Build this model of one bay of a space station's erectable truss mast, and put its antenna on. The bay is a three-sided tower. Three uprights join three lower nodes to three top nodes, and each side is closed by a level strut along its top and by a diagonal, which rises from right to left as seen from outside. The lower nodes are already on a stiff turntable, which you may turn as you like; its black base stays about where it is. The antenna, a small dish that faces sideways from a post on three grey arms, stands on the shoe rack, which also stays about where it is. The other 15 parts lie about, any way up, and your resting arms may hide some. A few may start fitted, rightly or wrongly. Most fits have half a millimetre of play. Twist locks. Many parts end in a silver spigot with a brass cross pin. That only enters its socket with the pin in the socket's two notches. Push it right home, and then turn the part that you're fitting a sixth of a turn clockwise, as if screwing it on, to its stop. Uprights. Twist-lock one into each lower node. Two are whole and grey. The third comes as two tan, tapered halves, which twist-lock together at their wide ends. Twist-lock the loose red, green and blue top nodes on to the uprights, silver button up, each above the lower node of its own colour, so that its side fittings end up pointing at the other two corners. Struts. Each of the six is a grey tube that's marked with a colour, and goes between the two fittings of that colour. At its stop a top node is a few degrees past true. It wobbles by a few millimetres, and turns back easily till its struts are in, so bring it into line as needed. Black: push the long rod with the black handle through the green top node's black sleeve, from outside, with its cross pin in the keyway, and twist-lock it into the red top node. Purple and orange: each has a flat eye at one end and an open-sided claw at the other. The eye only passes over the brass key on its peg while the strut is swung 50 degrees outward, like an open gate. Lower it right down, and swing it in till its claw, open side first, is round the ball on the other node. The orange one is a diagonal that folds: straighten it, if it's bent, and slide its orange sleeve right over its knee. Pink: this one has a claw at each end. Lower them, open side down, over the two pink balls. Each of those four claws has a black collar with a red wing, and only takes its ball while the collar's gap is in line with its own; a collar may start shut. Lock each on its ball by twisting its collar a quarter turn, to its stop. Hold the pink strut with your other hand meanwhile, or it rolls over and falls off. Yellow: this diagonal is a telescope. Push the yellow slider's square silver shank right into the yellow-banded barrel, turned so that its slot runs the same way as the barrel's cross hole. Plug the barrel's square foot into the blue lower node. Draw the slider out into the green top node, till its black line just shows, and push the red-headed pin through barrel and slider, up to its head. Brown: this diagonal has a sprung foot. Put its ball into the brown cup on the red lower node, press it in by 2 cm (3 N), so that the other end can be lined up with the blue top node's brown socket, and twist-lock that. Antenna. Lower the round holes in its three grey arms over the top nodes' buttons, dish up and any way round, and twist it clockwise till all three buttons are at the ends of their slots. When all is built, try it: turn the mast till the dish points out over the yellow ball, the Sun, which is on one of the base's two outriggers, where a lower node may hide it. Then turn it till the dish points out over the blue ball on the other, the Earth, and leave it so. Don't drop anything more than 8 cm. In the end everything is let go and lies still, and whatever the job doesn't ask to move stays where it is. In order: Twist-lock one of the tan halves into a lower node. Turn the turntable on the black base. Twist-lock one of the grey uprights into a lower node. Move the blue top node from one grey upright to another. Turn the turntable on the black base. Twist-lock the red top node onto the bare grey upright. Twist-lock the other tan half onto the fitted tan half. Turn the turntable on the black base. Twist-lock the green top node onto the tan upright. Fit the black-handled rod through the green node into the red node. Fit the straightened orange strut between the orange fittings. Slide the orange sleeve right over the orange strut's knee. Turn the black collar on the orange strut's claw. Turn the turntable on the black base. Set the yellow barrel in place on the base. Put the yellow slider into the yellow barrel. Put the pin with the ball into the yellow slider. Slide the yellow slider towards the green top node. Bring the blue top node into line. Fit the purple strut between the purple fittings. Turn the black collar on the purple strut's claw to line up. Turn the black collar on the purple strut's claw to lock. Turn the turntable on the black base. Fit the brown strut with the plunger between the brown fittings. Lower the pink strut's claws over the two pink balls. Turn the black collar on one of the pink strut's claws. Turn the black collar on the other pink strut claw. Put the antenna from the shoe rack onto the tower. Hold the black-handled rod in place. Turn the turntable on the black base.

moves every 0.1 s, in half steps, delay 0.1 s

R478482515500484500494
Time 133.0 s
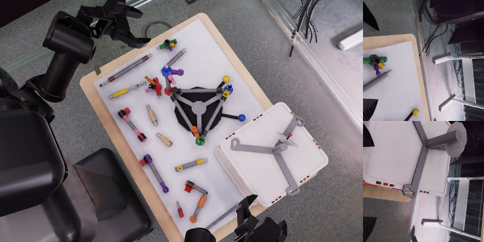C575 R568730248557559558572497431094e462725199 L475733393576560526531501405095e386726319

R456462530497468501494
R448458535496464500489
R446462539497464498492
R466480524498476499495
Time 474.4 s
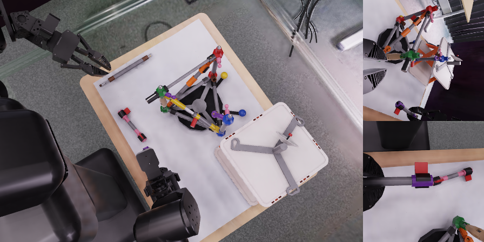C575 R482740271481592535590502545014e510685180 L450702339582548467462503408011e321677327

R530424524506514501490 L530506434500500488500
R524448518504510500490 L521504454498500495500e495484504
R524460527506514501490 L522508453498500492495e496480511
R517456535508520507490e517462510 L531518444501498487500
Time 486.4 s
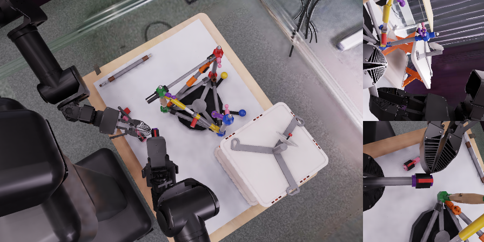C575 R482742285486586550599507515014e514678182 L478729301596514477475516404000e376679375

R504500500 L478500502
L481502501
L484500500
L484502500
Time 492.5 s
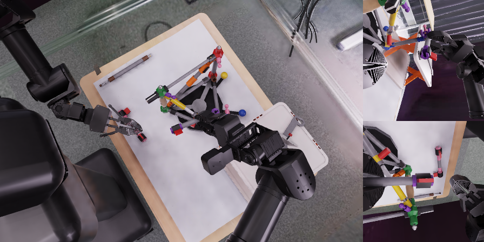C575 R514716309443568547471430566014e520677215 L471729302596515477475515404000e370676374

R501504503
R501504503
R501502503
R502502501
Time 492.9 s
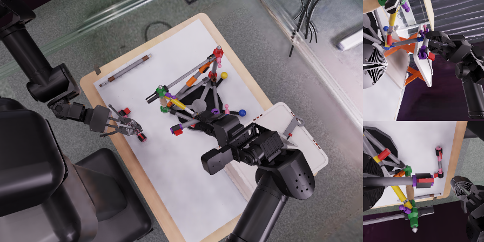C575 R514717310443568547471430566014e519677215 L471729302596515477475515404000e370676374

R502504501
R501508503
R501508503
R502510501
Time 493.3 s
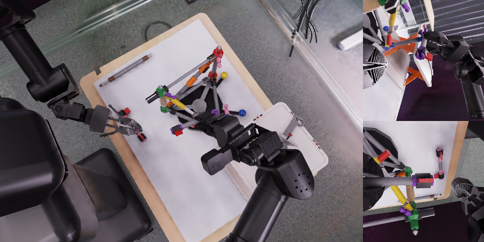C575 R514719310443568547471430566014e519678216 L471729302596515477475515404000e370676374

R502508501
R499508502
R501508503
R501508503
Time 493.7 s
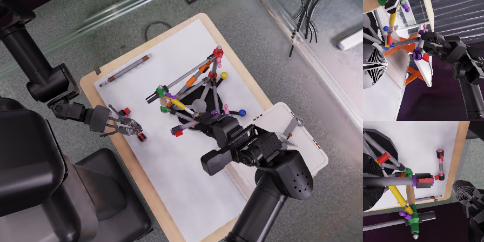C575 R514721309443568547471430566014e519679216 L471729302596515477475515404000e370676374

R502506501
R501506498
R500500500
hold
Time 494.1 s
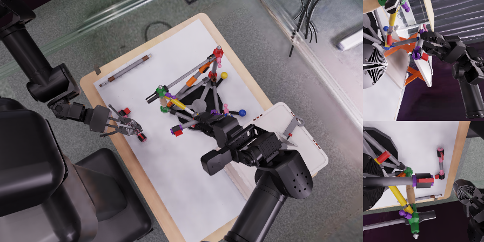C575 R514721310443567548472430565014e518679217 L471729302596515477475515404000e370676374

hold
hold
hold
R499500506502514501490
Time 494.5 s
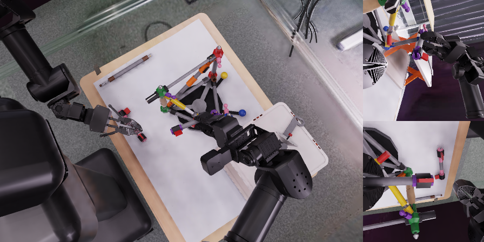C575 R514721310443567548472430565014e518679215 L471729302596515477475515404000e370676374

R497500514502530501490
R493502512502534501490
R490502513500534500490
R492502514500534500490
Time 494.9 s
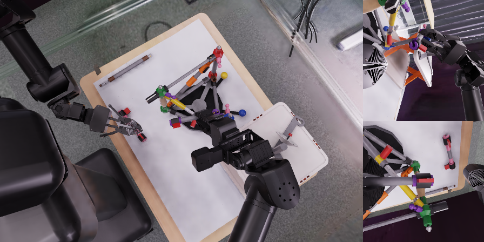C575 R514721313454566559487429569014e517682204 L471729302596515477475515404000e370676374

R493502512500534500490
R493502505500518500490
R494502503500516500490
R503502511500524500490
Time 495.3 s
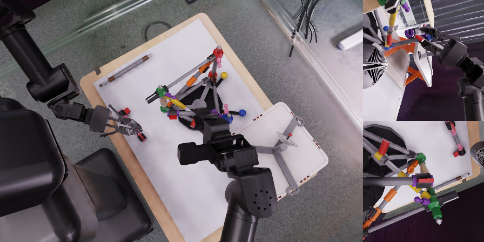C575 R513721316467566567501429571014e515685194 L471729302596515477475515404000e370676374

R498502508499520502490
R498502508499520502490
R503502511500526500490e484522484
R500502509500524500490e484522489
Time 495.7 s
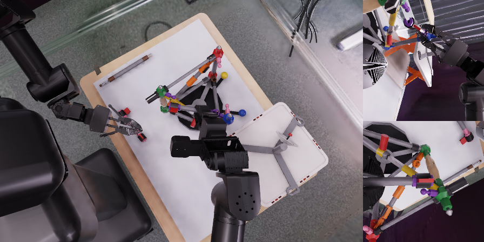C575 R514721318478567572513429570014e513686190 L471729302596515477475515404000e370676374

R495502504501510503490
hold
hold
hold
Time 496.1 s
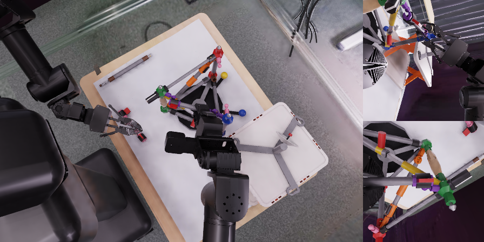C575 R514721319483566573518429568014e511689189 L471729302596515477475515404000e370676374

hold
R503502504499508502490
R503502506499516502490
R501502507499518502490
R501502507498520499490
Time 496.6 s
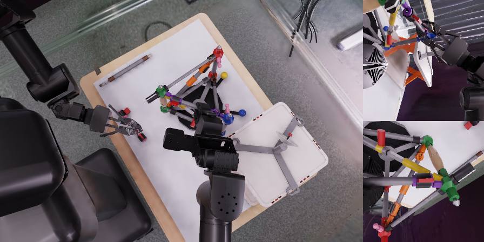C575 R515720320488566574524430567014e511690189 L471729302596515477475515404000e370676374

R500502504498512499490
R493504501
hold
hold
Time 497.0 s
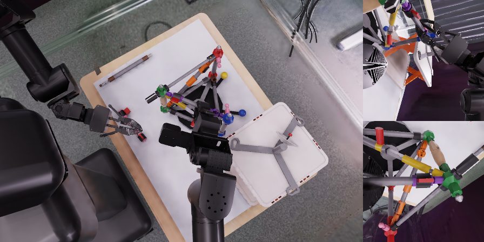C575 R515721321494567574528430565014e510691190 L471729302596515477475515404000e370676374

hold
R498502499500500500514
R500502500
R500500500500500500514
R503494502503500499507
R505478482
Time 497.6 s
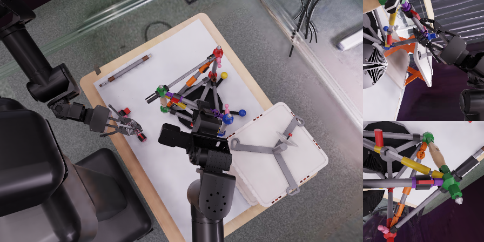C575 R515721321493567574529430566026e510691189 L471729302596515477475515404000e370676374

R506462464
R505452457
R504452456
R503470474
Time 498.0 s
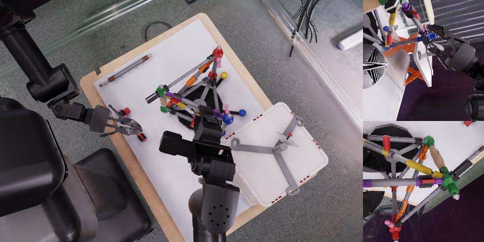C575 R516715313493567574529430565028e510688183 L471729302596515477475515404000e370676374

R501488494
R497498501
hold
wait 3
R479494504506500497487 L488492525499502502500
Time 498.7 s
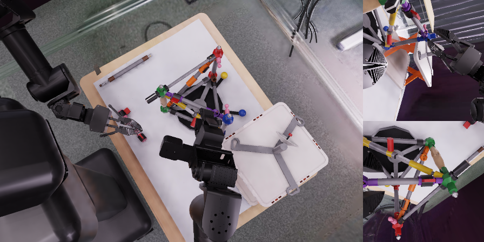C575 R516713311494566575529430565028e510686180 L471729302596515477475515404000e369675374

R458490509515498494487 L474482552499502506500
R448492508517498494490 L470480566501498507500
R449496506517498494486 L472476562499498506500
R444494506517498494488 L471476564498500508500
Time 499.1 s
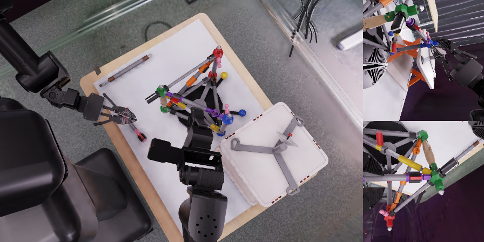C575 R509710313496558581525422557015e507688178 L466726311595519476473513405000e357667372

R446496507516498495493 L473476565501500507500
R446496507516498495494 L475474566501500507500
R449496506517498494500 L476474564500500509500
R446496507517498494500 L477474565501498507500
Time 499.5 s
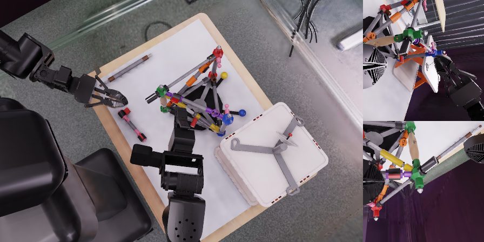C575 R499708315498547588520414547000e504690175 L459722323593525474471510405000e343655365

R467500502508498498500 L477474565501500507500
R486502501 L476476567500500509500
L477478570501500510500
L476478567500500512500
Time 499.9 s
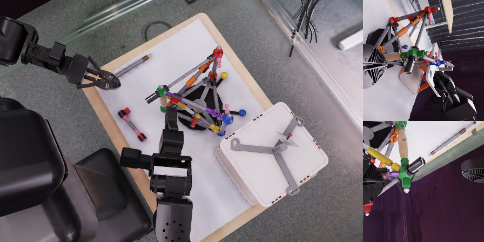C575 R493708315498542591518411542000e502692174 L454717336591531473469506405000e333646357

L475478569500500512500
L478480563501500510500
L487488541502500505500
L489490533502500505500
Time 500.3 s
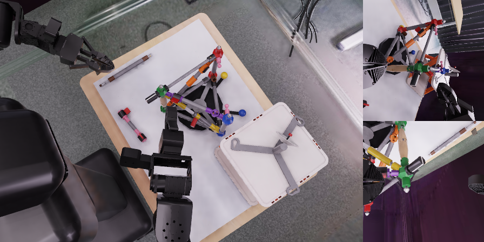C575 R493708316498542591518411542000e502692174 L449714348588538472468503405000e329640351

L489490533501500507500
L489490535501500507500
L490492526
L492492523501500503500
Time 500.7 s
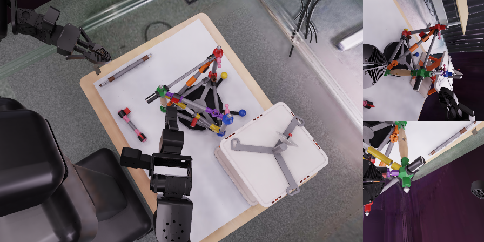C575 R494708316498542591518411542000e502692174 L447712353586542471468501405000e328637349

L495494518501500503500
L496496516501500503500
L495496513
L495496513501500503500
